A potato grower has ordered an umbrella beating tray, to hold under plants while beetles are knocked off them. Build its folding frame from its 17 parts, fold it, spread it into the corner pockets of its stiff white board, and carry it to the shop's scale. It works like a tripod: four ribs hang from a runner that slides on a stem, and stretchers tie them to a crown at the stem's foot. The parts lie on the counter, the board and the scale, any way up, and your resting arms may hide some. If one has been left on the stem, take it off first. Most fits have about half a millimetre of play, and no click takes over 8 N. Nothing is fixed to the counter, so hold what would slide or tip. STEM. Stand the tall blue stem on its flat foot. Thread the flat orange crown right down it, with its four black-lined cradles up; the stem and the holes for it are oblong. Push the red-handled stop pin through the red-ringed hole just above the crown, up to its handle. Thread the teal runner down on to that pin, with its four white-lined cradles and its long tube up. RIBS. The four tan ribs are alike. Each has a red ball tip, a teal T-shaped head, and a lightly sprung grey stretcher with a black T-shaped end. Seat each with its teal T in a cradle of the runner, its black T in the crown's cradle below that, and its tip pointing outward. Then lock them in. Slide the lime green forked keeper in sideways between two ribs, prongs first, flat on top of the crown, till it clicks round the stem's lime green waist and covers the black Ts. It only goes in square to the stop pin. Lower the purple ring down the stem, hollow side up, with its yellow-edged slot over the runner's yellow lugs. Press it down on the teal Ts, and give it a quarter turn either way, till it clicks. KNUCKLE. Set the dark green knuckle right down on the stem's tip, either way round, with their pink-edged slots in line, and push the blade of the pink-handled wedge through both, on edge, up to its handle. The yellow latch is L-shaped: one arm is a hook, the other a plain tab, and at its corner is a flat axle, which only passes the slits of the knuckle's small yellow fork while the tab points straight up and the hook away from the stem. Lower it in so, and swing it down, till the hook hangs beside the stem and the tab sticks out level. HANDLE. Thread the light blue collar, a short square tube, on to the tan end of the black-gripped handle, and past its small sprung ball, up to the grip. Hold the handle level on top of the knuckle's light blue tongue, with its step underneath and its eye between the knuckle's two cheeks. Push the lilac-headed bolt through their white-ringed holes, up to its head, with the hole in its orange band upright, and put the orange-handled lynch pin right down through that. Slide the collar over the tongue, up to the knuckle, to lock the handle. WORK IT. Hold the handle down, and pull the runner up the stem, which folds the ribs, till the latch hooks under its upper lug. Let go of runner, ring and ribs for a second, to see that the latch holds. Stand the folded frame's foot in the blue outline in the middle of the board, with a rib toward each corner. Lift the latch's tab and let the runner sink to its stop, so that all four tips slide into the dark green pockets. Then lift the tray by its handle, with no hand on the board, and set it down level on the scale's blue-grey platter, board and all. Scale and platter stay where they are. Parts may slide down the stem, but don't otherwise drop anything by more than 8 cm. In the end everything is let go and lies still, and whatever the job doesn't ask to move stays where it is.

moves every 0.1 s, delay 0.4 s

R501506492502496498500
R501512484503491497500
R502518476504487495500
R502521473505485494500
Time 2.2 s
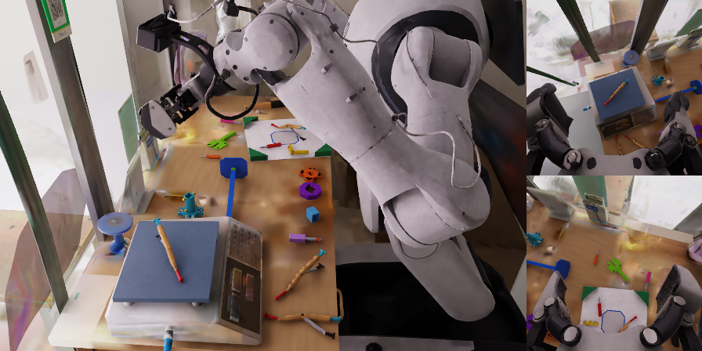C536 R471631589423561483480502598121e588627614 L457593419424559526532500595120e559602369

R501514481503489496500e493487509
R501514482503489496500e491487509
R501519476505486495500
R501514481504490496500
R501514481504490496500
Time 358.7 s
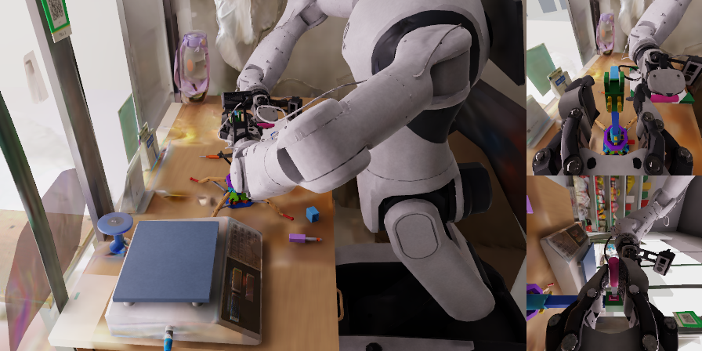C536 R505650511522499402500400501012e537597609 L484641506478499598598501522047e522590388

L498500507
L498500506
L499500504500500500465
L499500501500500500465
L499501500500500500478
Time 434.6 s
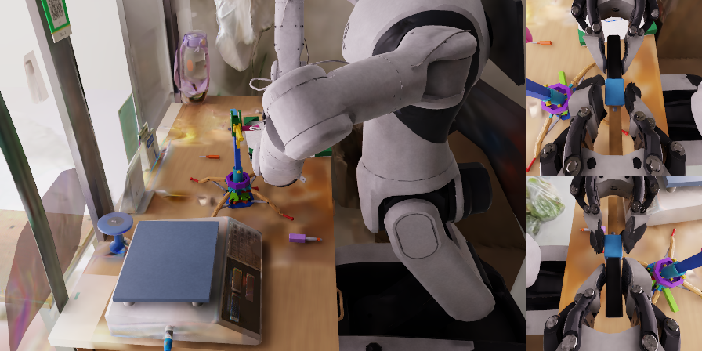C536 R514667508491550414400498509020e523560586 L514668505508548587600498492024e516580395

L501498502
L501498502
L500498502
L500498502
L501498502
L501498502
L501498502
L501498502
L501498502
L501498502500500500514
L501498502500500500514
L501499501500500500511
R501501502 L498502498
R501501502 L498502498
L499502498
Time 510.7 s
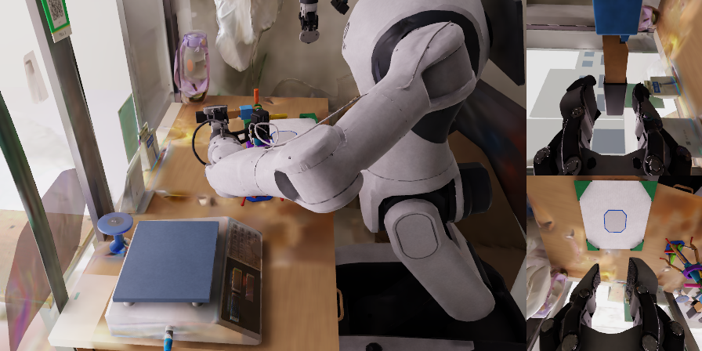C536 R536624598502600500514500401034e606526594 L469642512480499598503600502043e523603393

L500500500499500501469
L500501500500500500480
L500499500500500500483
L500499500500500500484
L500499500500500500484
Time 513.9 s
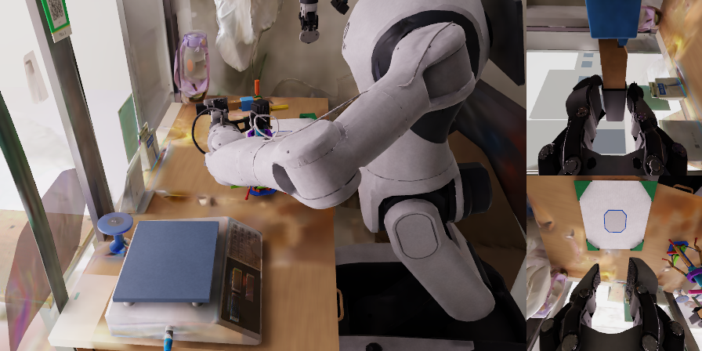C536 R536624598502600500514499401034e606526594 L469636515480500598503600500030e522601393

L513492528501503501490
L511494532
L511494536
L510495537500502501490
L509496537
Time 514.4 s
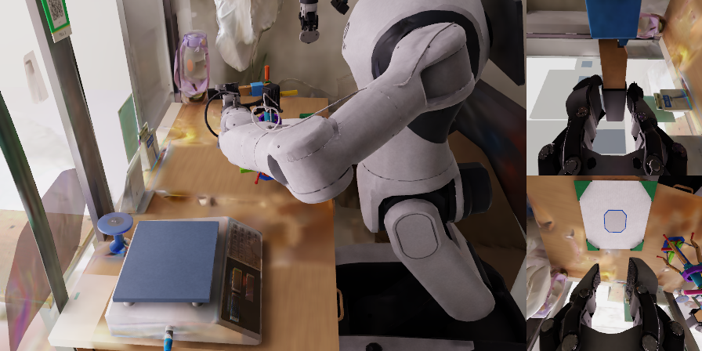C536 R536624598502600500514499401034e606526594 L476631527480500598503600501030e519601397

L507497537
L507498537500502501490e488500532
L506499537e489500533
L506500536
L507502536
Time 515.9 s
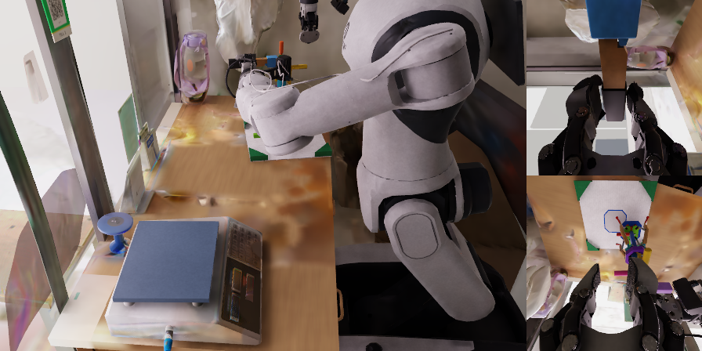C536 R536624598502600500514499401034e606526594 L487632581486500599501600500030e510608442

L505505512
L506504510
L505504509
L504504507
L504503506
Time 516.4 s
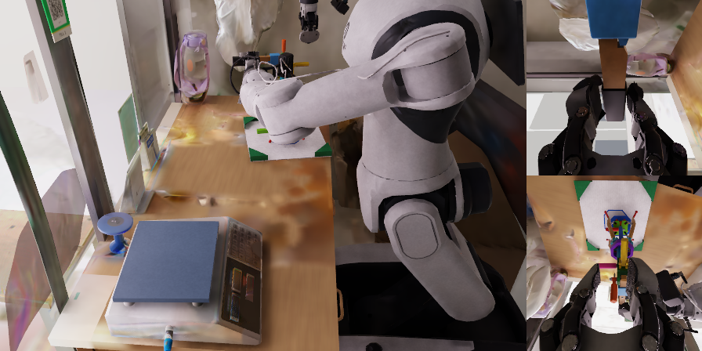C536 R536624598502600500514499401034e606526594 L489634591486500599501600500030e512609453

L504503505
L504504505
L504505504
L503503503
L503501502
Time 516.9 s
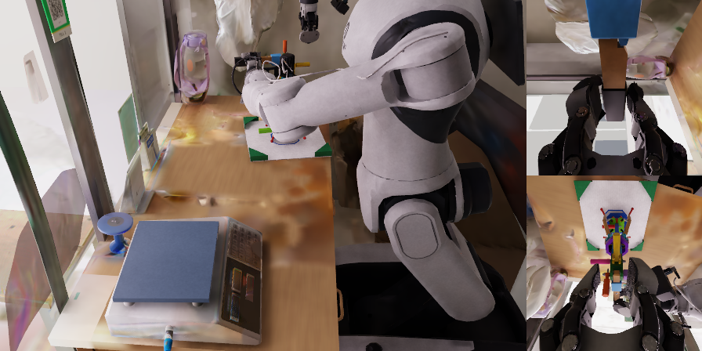C536 R536624598502600500514499401034e606526594 L490636594486500599501600500030e514610457

L502500501
L502500501
L503500501
L503500501
L502500501
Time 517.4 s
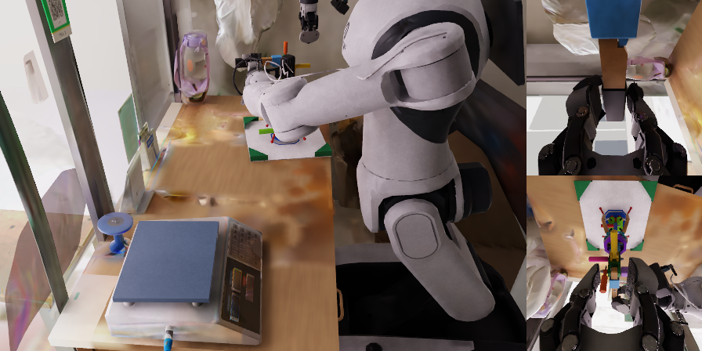C536 R536624598502600500514499401034e606526594 L490638596486500599501600500030e515611459

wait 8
L501502500501501501490
L502505501
L501506501
L500505501
L499504500
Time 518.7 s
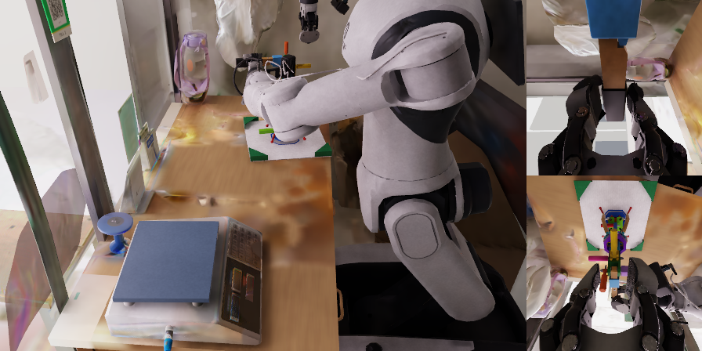C536 R536624598502600500514499401034e606526594 L491637596486499599500600501030e515611459

L500505500
L500505500
L500503500
L499503499
L499502499
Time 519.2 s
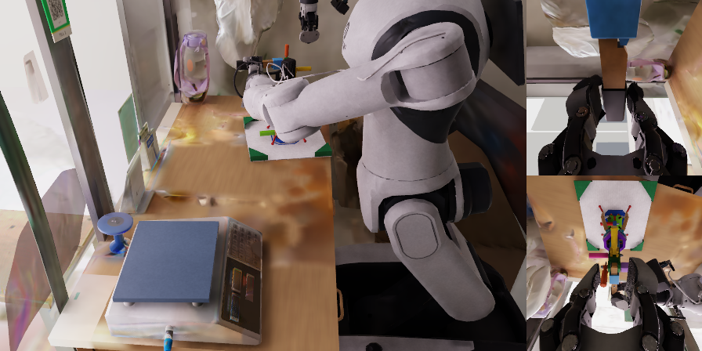C536 R536624598502600500514499401034e606526594 L491640596487499599500600501030e516612460

L499502499
L499502499
L499502499
L499502499
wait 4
R501510500500500501500
R502520501500500502500
R504530500499501502500
R504532499
R505524498499500500500
R503520499
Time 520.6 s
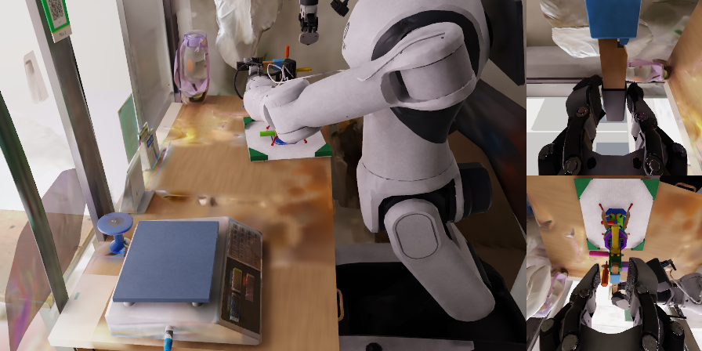C536 R535627598501600500514500401034e605527595 L491641596487499599500600501030e517613460

R501519500
R502518499
R501510499
R501508499
R500509500e493499501
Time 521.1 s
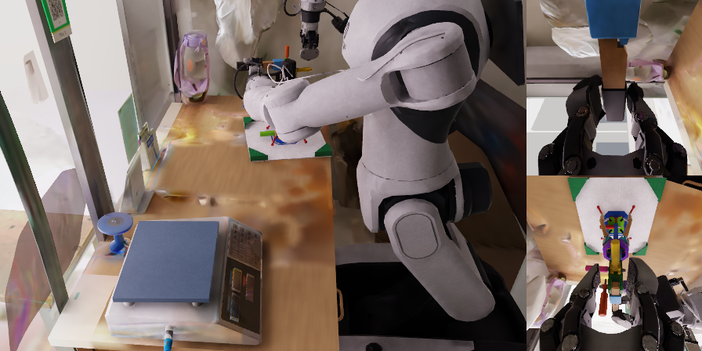C536 R536639599498600500513500401034e602529600 L491641596487499599500600501030e517613460

R501509500
R501506500
R500505500
R500506500
R500506500
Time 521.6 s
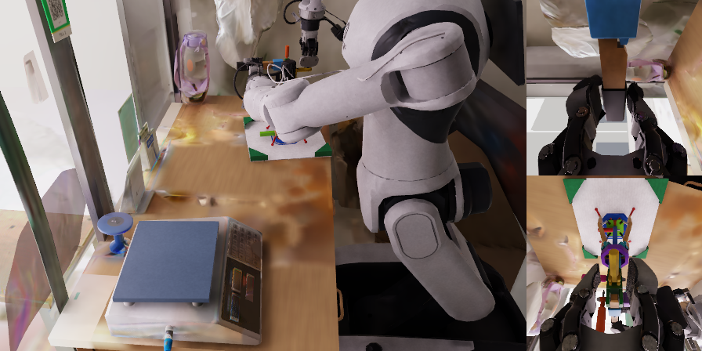C536 R536645598498600499513499401034e598530602 L491641596487499599500600501030e517613460

R501507500
R500506500
R501503499500500500465
R500501500501500501465
R500500500501500501479
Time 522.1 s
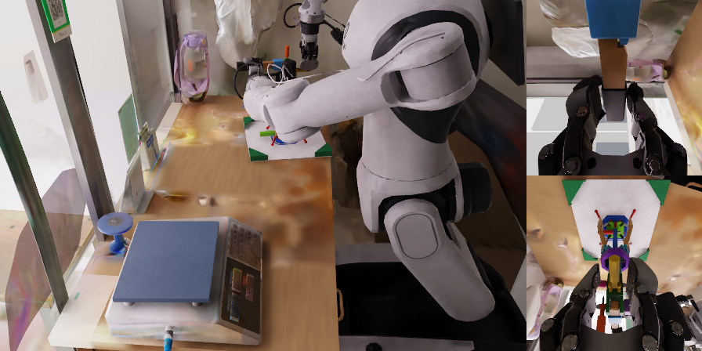C536 R536647598499600499513500401034e596530603 L491641596487499599500600501030e517613460

R500499501500500500488
R499499501500500500488
R499500501500500500488
hold
hold
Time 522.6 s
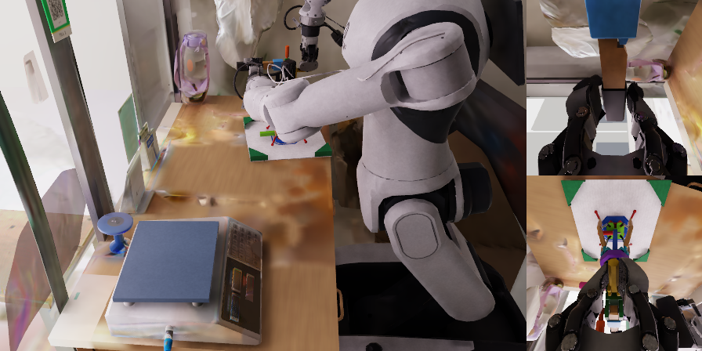C536 R537649598498600500513500401012e595530604 L491641596487499599500600501030e517613460

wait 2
R500498500501500497490
R500497500501500493490
R500497500501500492490
R500497500501500492490
R500497500501500491490
R500497500502500491490
R499498499502500491490
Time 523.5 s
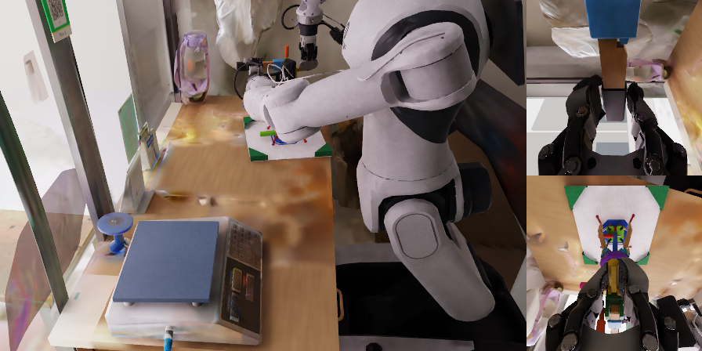C536 R537648598505600501513500401012e592530605 L491641596487499599500600501030e517613460

R500498499501500491490
R500498500501500492490
R500497500501500492490
R500499500501500495490
R500500500
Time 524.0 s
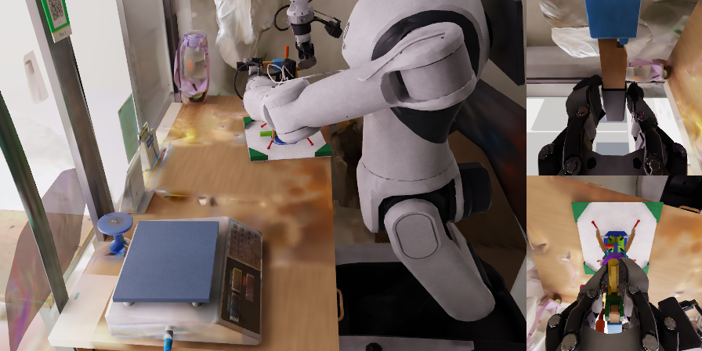C536 R537646598520598503513501401012e583531605 L491641596487499599500600501030e517613460

hold
hold
R500502499499500505490
R500504500498500510490
R501505500498500512490
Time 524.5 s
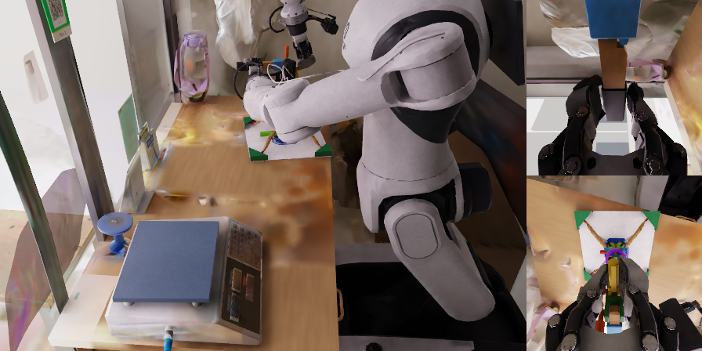C536 R537645598528596505513501401012e578531605 L491641596487499599500600501030e517613460

R501505499498501513490
R501505499498501513490
R501505500498500513490
R501503500498500507490
Re503497496
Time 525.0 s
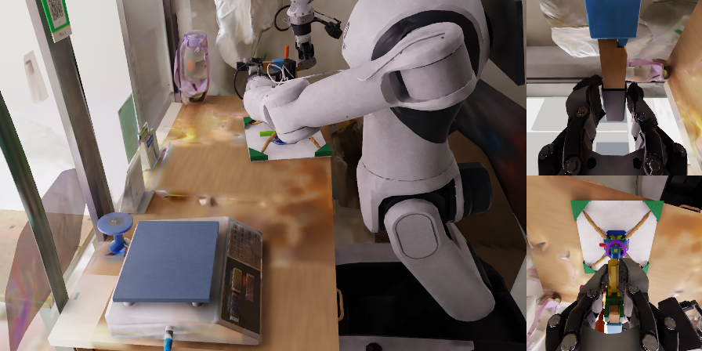C536 R537647598515599503513501401012e585531605 L491641596487499599500600501030e517613460

Re498497497
hold
hold
R500500500500500500515
R500500500500500500515
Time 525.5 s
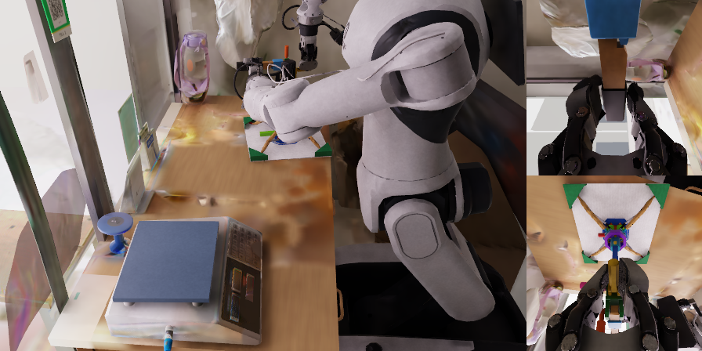C536 R537648598502600500513500401012e593530604 L491641596487499599500600501030e517613460

R500500500500500500512
hold
hold
hold
hold
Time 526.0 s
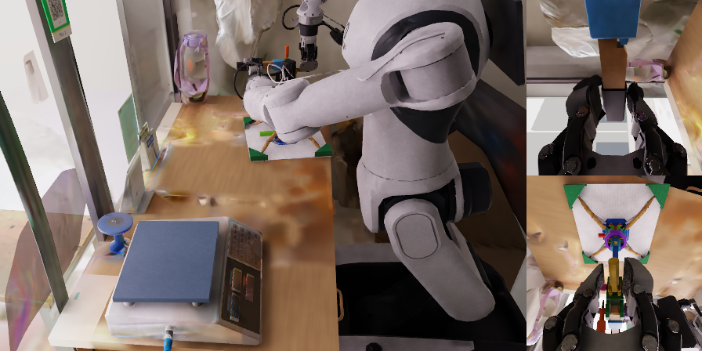C536 R537648598502600500513500401025e593530604 L491641596487499599500600501030e517613460

R500492499
R500485499
R499474501
R498466501
R497477502
R497492502
hold
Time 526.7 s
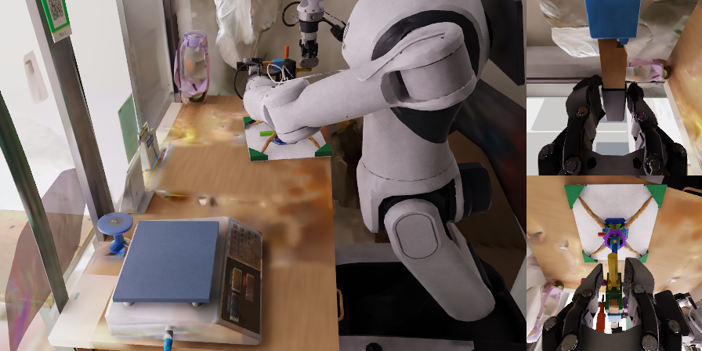C536 R537644598503600500513499401026e595529602 L491641596487499599500600501030e517613460

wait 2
R505493507497500502500
R509487515494500504500
R498490528493502505496
R487496533493502505500
R486499529494501504500
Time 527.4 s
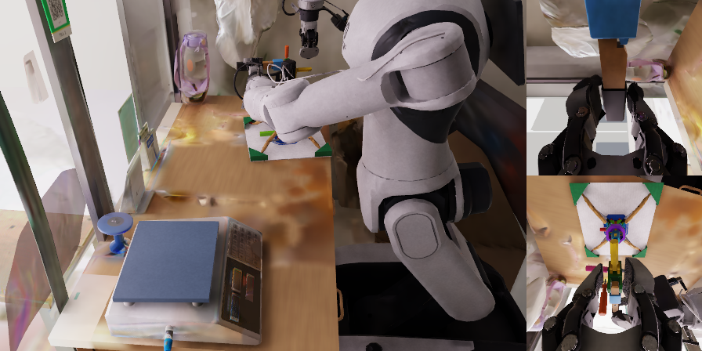C536 R537636598502600499513499401026e600527598 L491641596487499599500600501030e517613460

R483505525494501503490
R478512524494501503490
R479513521495500502494
R480518515494500502493
R480523511494500503493
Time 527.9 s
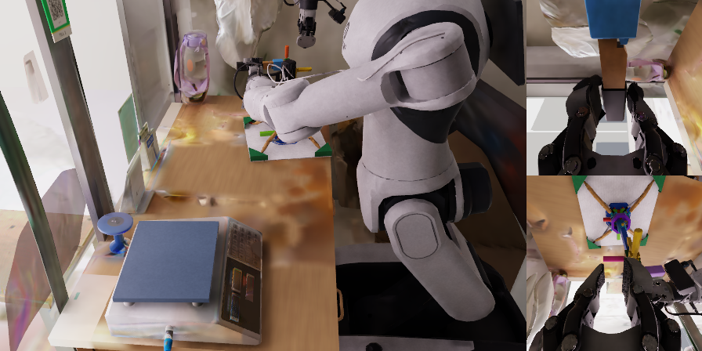C536 R533633611493599486514487402021e604532602 L491641596487499599500600501030e517613460

R482523508495501503500e482517517
R489514505497501501500e487509509
R494513500498500500496
R495514497498499501500
R496515496498500501500
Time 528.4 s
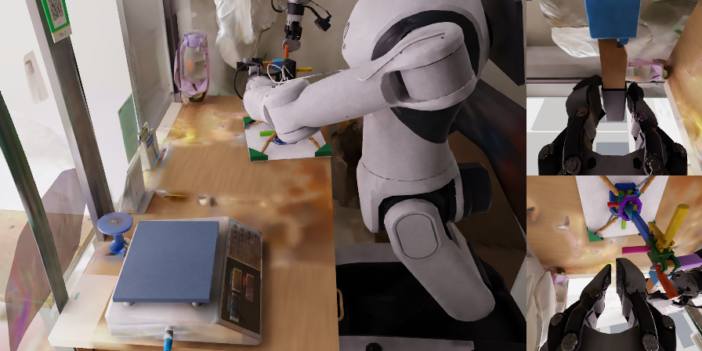C536 R522641619488596476514478403005e597541613 L491641596487499599500600501030e517613460

R497512497498500501500
R499511498
R499509499
R499508499499500500500
R498507499
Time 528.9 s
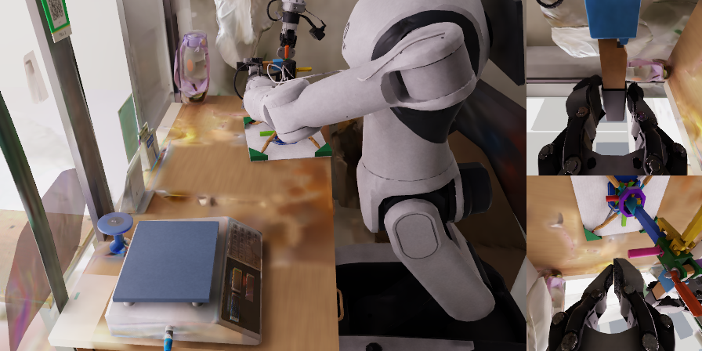C536 R518648618486595472515474404000e593546617 L491641596487499599500600501030e517613460

R498507499499500501500
R498506499
R500505500
R501503500
hold
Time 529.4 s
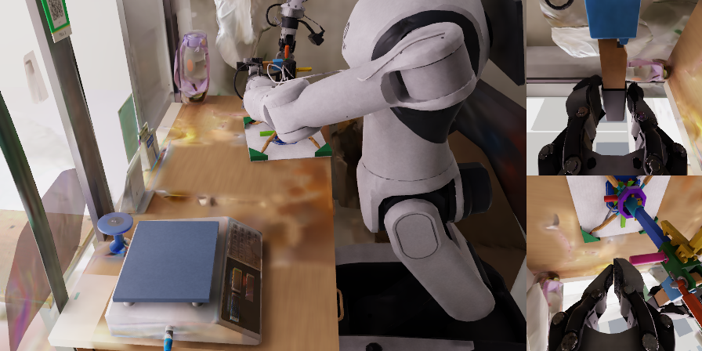C536 R518651617485594471515473405000e592548619 L491641596487499599500600501030e517613460

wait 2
R499502496
R498503491
R498503489
R500502490
R500501492
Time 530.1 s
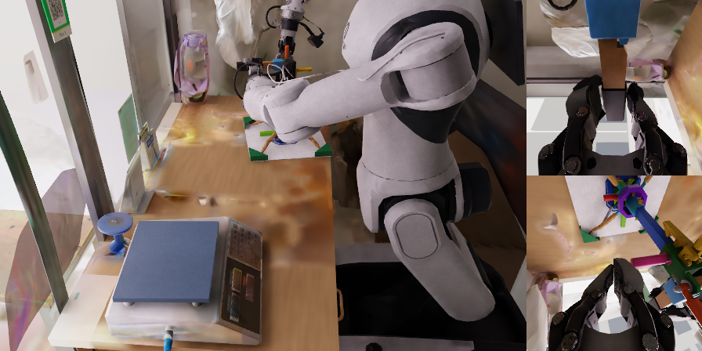C536 R517653617484594470515473405000e591549620 L491641596487499599500600501030e517613460

R500500492
R500499493
R501499492
R500500493
R500500495
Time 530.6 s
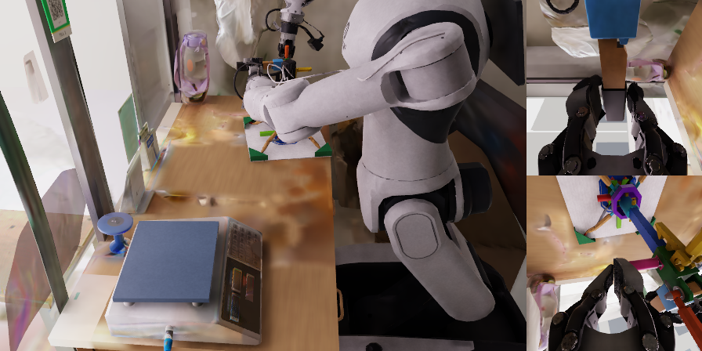C536 R517654613485594470515472405000e591549620 L491641596487499599500600501030e517613460

R500500500
R499500505
R499500505
R500500506
R500500506
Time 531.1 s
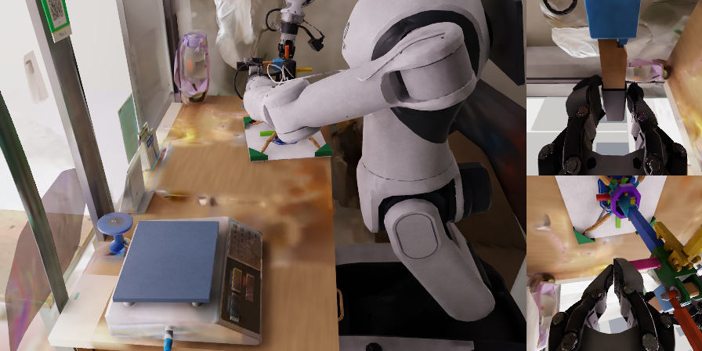C536 R517654612484594471515473405000e591549619 L491641596487499599500600501030e517613460

R499501507
R500501506
R500500506
R500500507
R500501506
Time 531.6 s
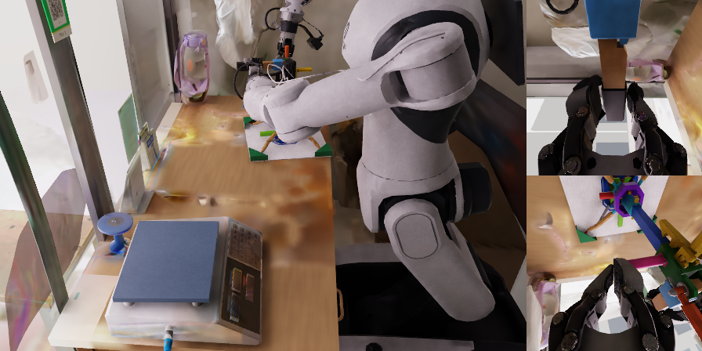C536 R516654614484594470515473405000e591549620 L491641596487499599500600501030e517613460

R500501503
hold
hold
hold
R507492506499500500530
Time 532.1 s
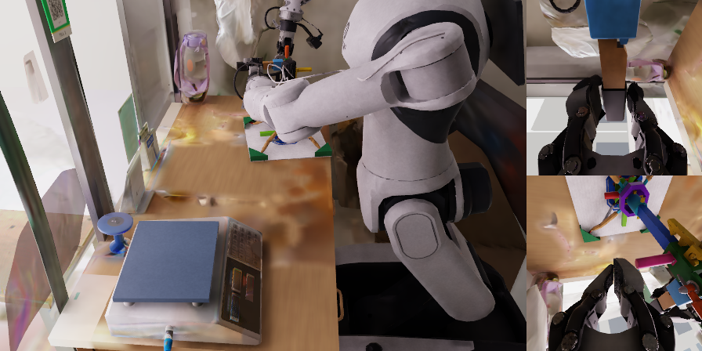C536 R516654617484594470515473405000e591550620 L491641596487499599500600501030e517613460

R514483512499500500530
R516479517501501500521 L500496500
R515481515501501500505 L500493500
R511487511 L499492500
R508490509 L499492500
R507490507 L500491501
R507491507 L500490501
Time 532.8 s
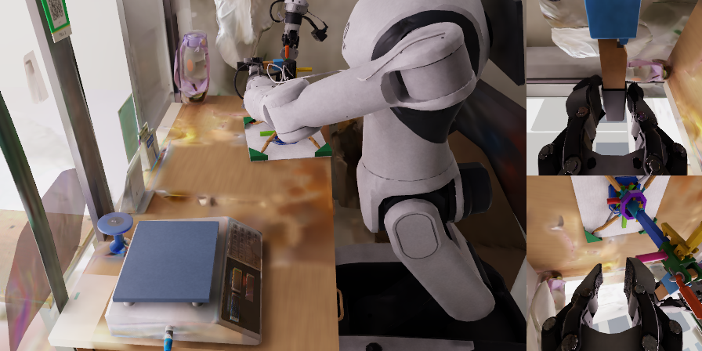C536 R521648621485594469516472405029e594546617 L492641596487499599500600501030e516612460

R506493506 L499491501
R504494505 L499492501
R503494504 L500492501
R502496502 L500493501
R501498501 L499491501
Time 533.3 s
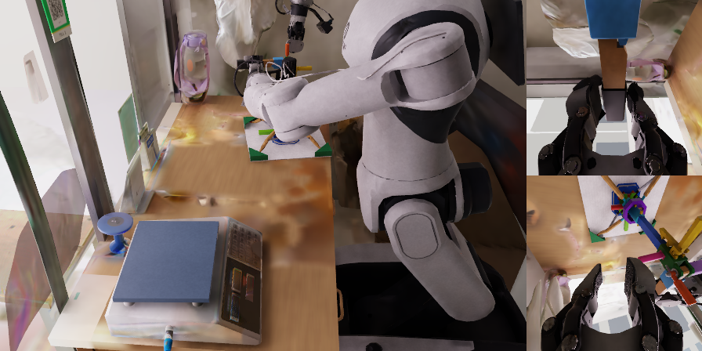C536 R526643625485594470515472405029e596543615 L491639596487500599500600500030e515611459

L499489501
L500488501
L500490501
L500492501
L499494500e501504498
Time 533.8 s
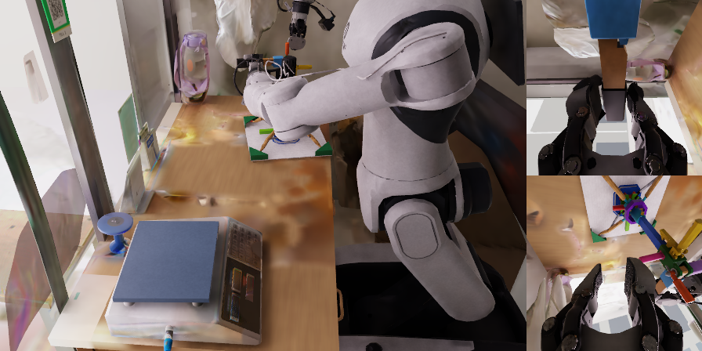C536 R527641627485594470515472405029e597542614 L491638596487500599500600500030e515611459

L499494500e501504499
L500495501
L501495501
L502496501
L501497501
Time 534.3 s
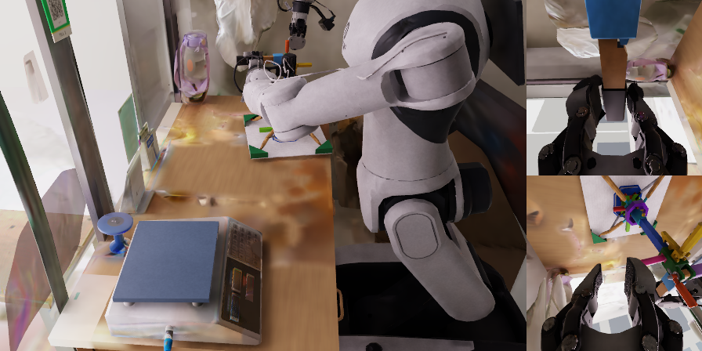C536 R527641627485594470515472405029e597542614 L491636596487500599499600500030e515611459

L500498501
hold
hold
hold
hold
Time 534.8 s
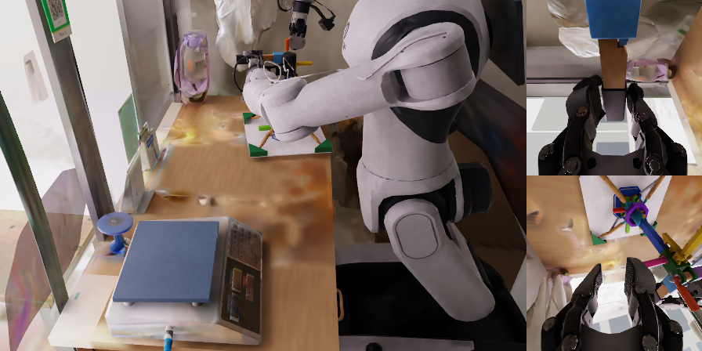C536 R527641627485594470515472405029e597542614 L491635596487499599500600501030e515611458

hold
hold
hold
hold
hold
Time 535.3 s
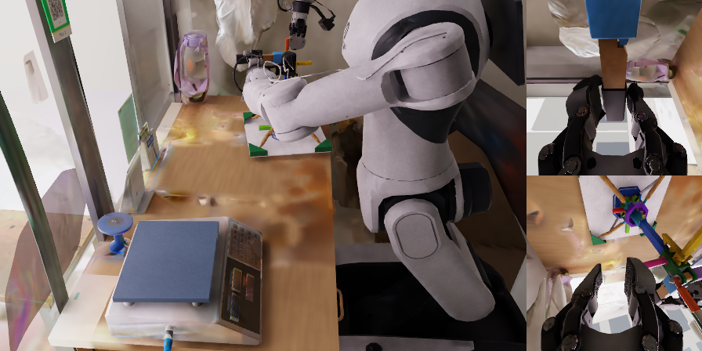C536 R527641627485594470515472405029e597542614 L491635596487499599500600501030e515611459

hold
hold
hold
hold
hold
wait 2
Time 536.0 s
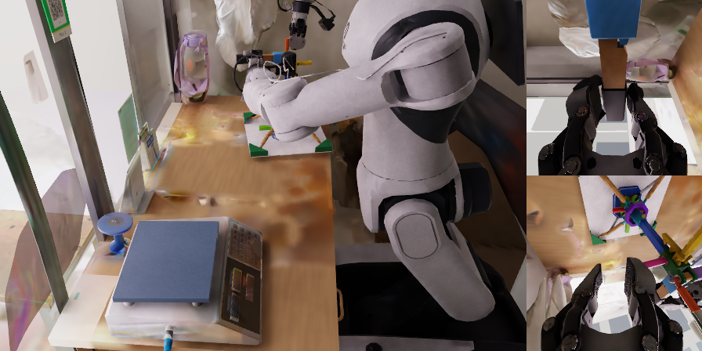C536 R527641627485594470515472405029e597542614 L491635596487499599500600501030e515611458

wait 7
L500496499
L500493499
L498483495
L496477490
L493472479
L491471470
L490476465
L492480466
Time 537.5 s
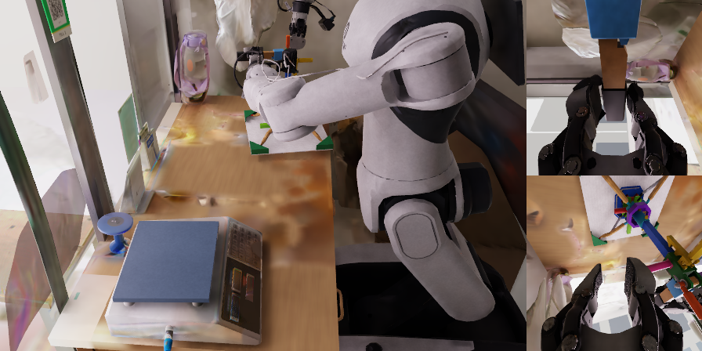C536 R527641627485594470515472405029e597542614 L491631595487499599500600501030e513609456

L493485467
L492486467
L492487465
L492488465e498485467
L492490465e499485468
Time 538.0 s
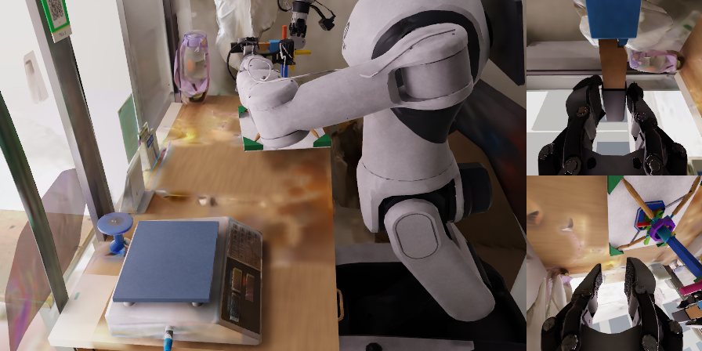C536 R527641627485594470515472405029e597542614 L488620580487499599500600501030e508604440

L493492465
L493494465
L493493464500498501490
L493493464
L493493464500497500490
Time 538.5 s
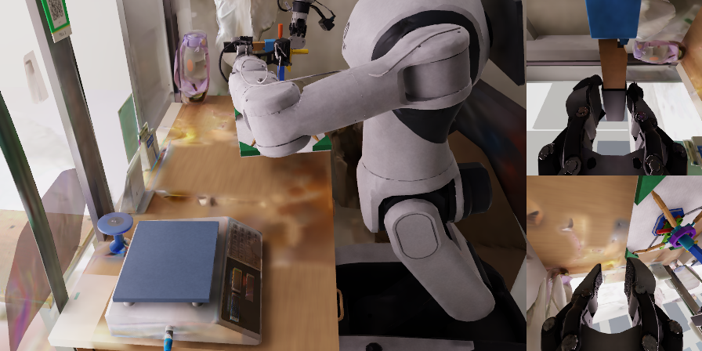C536 R527641627485594470515472405029e597542614 L484614563487499599500600501030e507598423

L493494464500496500490
L494494464500496500490
L493494464500495500490
L493494464500495500490
L494494463500495500490
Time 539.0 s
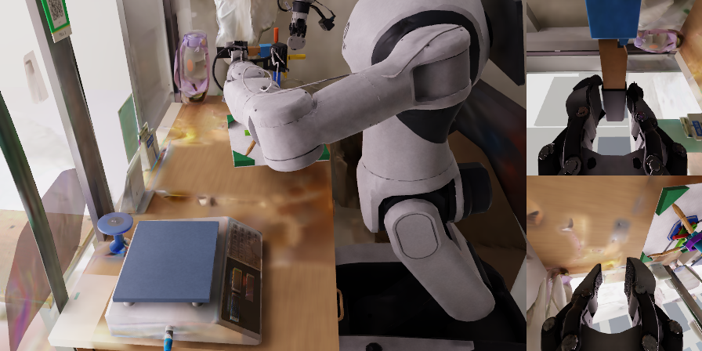C536 R527641627485594470515472405029e597542614 L481611545484499599499600501030e511595407

L494494464500494500490
L494495464501494500490
L494495463501494500490
L494497463500494500490e522487476
L495497464500493500490e523487477
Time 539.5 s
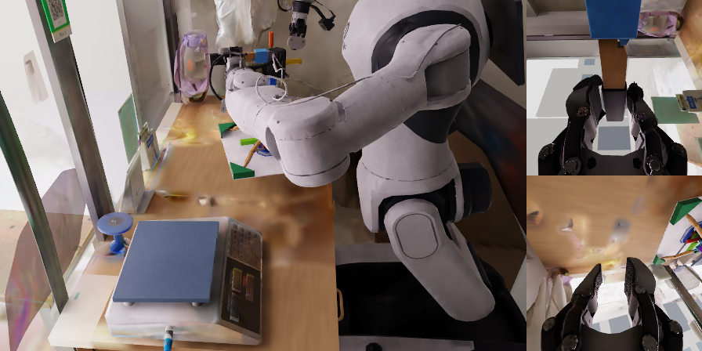C536 R527641627485594470515472405029e597542614 L478609527476500597500600500030e519591392

L495497463499493500490
L495497464500493500490
L494497464500492500490
L495498463500492500490
L495499463500492499490
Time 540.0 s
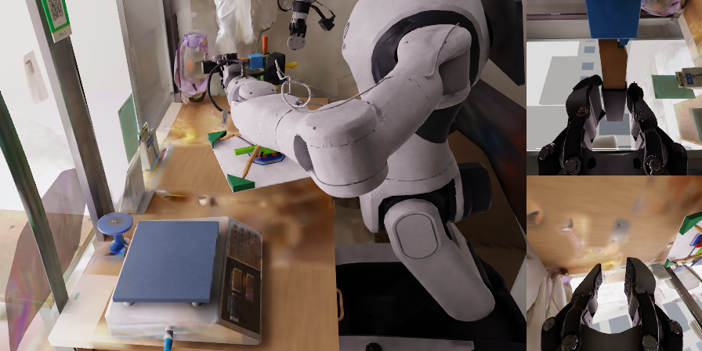C536 R527641627485594470515472405029e597542614 L475607509465499594499600501030e530586380

L496499463500492499490
L496498463500492500490
L495499463500492500490
L495499463500491499490
L495499462500491499490
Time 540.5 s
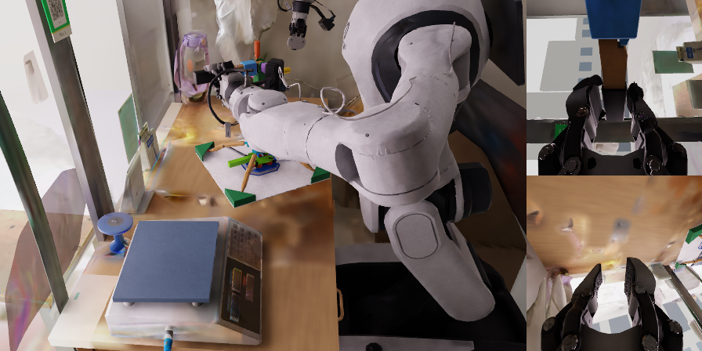C536 R527641627485594470515472405029e597542614 L472605491453499588499600500030e544583371

L496498463500491500490
L496499463500490500490
L496499463500490499490
L495499463500490499490
L495499463500490500490
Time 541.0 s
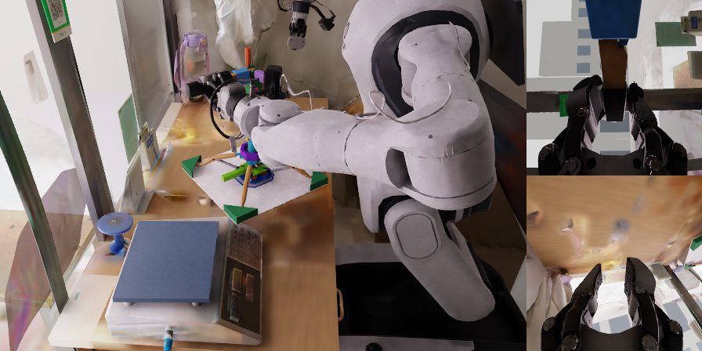C536 R527641627485594470515472405029e597542614 L469604472441499581499600500030e559579366

L495498462500490500490
L495499462500489499490
L495499463500489499490
L495498463500489500490
L495498462500489500490
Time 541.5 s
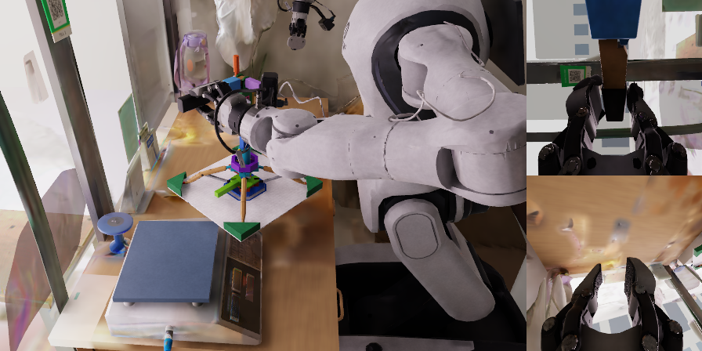C536 R527641627485594470515472405029e597542614 L466602454428499569499600500030e572576364

L494499462500488500490
L493499462500488500490
L494499462501488499490
L492499461500487499490
L491499461500487500490
